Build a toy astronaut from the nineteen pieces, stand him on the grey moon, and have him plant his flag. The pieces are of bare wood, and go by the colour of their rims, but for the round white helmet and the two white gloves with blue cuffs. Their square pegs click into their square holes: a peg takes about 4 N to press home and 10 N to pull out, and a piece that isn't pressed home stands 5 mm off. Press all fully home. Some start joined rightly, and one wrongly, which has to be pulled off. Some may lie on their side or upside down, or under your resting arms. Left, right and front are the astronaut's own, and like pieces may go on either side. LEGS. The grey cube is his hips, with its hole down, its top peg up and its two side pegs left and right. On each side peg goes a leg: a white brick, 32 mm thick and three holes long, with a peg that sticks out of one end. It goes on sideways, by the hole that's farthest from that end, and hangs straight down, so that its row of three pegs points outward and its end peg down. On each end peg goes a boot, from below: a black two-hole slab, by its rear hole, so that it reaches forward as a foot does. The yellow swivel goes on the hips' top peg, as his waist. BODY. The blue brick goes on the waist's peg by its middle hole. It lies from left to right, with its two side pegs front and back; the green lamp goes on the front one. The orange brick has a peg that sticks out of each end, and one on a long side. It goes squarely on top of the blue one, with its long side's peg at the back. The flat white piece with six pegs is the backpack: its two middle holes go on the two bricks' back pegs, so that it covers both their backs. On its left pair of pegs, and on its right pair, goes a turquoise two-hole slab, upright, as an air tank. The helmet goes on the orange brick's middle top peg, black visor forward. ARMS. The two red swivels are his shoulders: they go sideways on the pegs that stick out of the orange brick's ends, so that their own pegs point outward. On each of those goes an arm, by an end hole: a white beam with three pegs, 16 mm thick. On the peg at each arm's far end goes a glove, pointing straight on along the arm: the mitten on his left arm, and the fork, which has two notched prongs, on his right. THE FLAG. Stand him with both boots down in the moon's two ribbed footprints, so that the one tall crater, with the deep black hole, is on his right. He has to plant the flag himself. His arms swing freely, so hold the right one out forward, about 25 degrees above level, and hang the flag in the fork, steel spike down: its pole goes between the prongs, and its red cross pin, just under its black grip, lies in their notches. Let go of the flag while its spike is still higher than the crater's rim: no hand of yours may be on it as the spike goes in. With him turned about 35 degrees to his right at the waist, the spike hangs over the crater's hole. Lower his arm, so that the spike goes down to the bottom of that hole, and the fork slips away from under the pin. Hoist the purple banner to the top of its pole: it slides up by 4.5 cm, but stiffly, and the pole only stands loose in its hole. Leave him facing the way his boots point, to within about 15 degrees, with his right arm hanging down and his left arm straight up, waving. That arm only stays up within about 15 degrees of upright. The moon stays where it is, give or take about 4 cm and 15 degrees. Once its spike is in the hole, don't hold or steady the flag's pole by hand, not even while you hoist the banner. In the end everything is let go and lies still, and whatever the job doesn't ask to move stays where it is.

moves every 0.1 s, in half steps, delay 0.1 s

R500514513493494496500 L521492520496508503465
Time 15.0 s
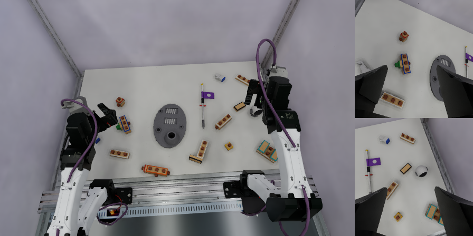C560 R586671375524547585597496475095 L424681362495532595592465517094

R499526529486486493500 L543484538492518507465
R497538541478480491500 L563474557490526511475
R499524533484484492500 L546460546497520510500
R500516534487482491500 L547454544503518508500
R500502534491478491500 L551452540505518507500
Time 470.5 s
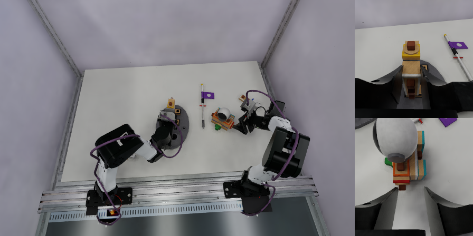C560 R574727375433552553562499579052 L491714386512496599599501488031

L504478502
L503484504
L503488504
L503494504
L503494504
L503494504
L503494504
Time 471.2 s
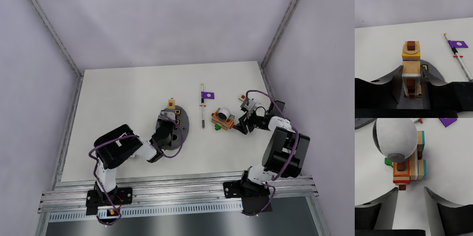C560 R574727375433552553562499579052 L491714386512497599599501488031

L503494504
L502494505
L502494505
L502494505
L502494505
L502494505
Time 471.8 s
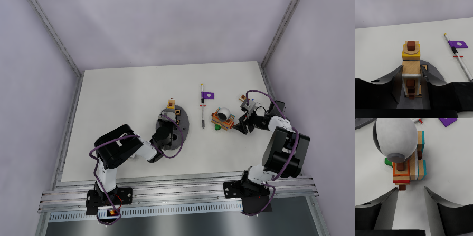C560 R574727375433552553562499579052 L491714386512496599599502488031

L502494505
L501496503
L501496503
L499496502
L499496502
L499496502
L499496502
L499496502
L499496502
L502496501
L502496501
L503496499
hold
L499502497504500497490
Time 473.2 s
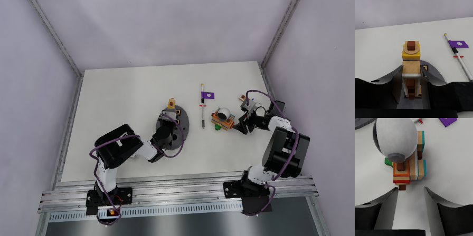C560 R574727375433552553562499579052 L492714386512496599599503488031

L498508495505498496490
L497512492506496497490
L496514491506496497490
L496518491
L497522489
L497522489
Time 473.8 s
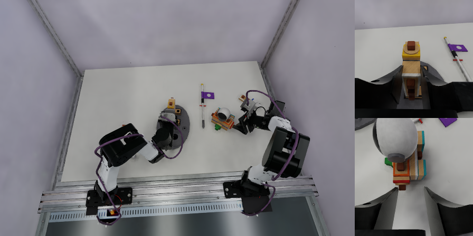C560 R574727375433552553562499579052 L492715386510492599599499489031

L498522490497500505490
L498522490496500507490
L498522490495500506490
L498522490495500506490
L498522490495500506490
L497522489495500506490
L498522490495500506490
L498520490495500506490
L498522490495500506490
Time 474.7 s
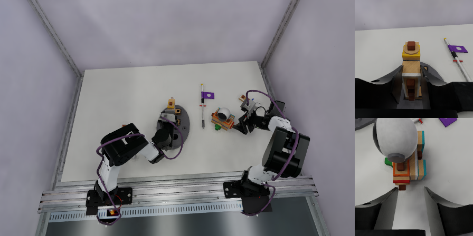C560 R574727375433552553562499579052 L492715386510491599599499490031

L497520492495500506490
L497520492495500506490
L497520492495500506490
L498520495495500506490
L498520495495500506490
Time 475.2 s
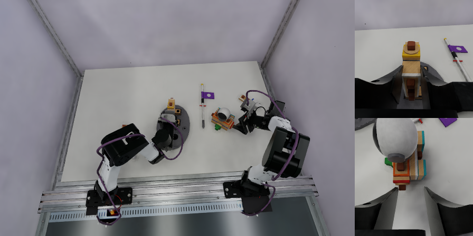C560 R574727375433552553562499579052 L492715386510490599600499490031

L497520496495500506490
L497516496495500504490
L497516496495500504490
L496516498495500504490
L498516499495500506490
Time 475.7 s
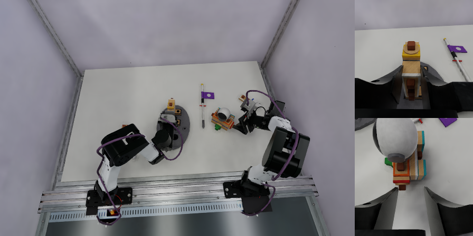C560 R574727375433552553562499579052 L492715385510490599599498490031

L498516499495500506490
L498516499495500506490
L498516499495500506490
L498516499495500506490
L498516499495500506490
L498516499495500506490
L501516498500500504490
L504516497504502505490
L504516497504502505490
L503516499
L504516502
L504516502
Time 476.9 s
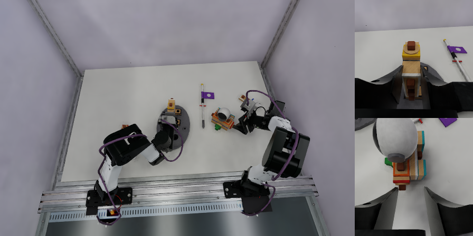C560 R574727375433552553562499579052 L492714385509488599600499490031

L504516502
L504516502
L504518502
L504518502
L504518502
L504516502
L504516502
L504516502
L504516502
L504516502
L504518502
R498490478496496500500 L504516502498502504490
R497478458490494502500 L504516502
R499460441488496501500 L504516502
R504440439488498501500 L504516502
R499420445491500495500 L504516502
R487414451489502490500 L504516502
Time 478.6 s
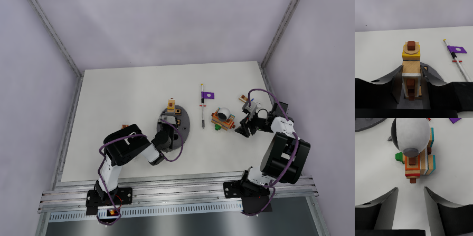C560 R574722369433555550561503579052 L492714385509488599600499490031

R458428465490496488500 L504516502
R438446477489494486500 L504516502
R418464489486490488500 L504516502
R444480496487498491500 L504516502
R451478508493504492500 L504516502
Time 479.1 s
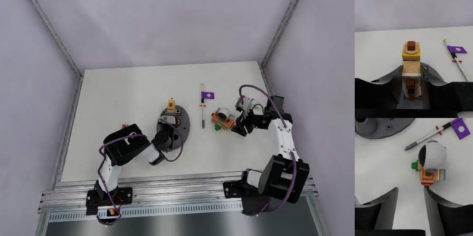C560 R563710363432559543554500584052 L492714385509488599600499490031

R449474521501508494500 L504516502
R433468529507504495500 L504516502
R445470528508504497500 L504516502
R446476526507504499500 L504516502
R442480526506504501500 L504516502
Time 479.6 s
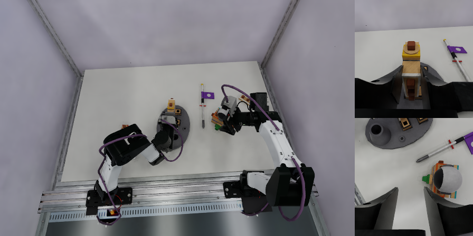C560 R550707363431561539550501586052 L492714385509488599600499490031

R424478521508498502500 L504516502
R434480520510498503500 L504516502
R444488543512504504500 L504516502
R446498565515508506500 L504516502
R440506577517508506500 L504516502
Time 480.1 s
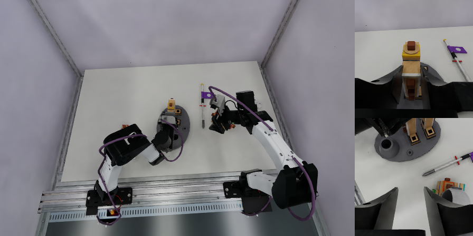C560 R537705364428559537546500589052 L492714385509488599600499490031

R446506569514508507500 L504516502
R463518559512508504500 L504516502
R475526548506508501500 L504516502
R481538537503506499500 L504516502
R485540528 L504516502
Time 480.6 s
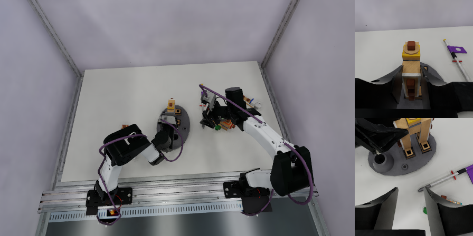C560 R528708373426555539546499589052 L492714385509488599600499490031

R488534523501506498500 L504516502
R489526521 L504516502
R489522521501504498500 L504516502
R490524520 L504516502
R493526519 L504516502
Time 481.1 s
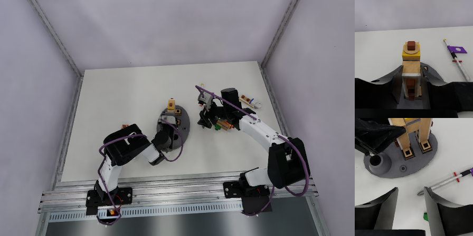C560 R526713375426556538546500589052 L492714385509488599600499490031

R491524518501504498500 L504516502
R492518516 L504516502
R494514512 L504516502
R497512510 L504516502
R500510509 L504516502
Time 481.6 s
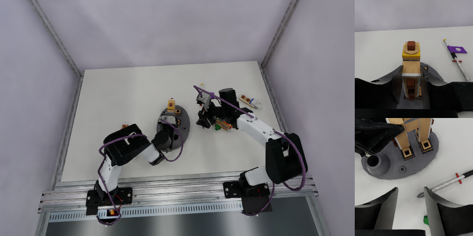C560 R525715376426557537546501589052 L492714385509488599600499490031

R500510509 L504516502
R500510509 L504516502
R499510506 L504516502
R500508504 L504516502
R500504504 L504516502
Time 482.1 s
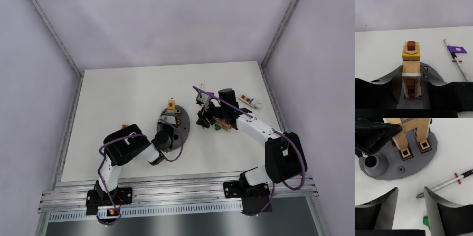C560 R525716377427557538547500588052 L492714385509488599600499490031

L504516502
L504516502
L504516502
L504516502
L504516502
L504516502
L504518505495504504490
L503522506493506505490
L504524509491506504490
L505526512488508505490
L505528512487508507490
L504530513486510506490
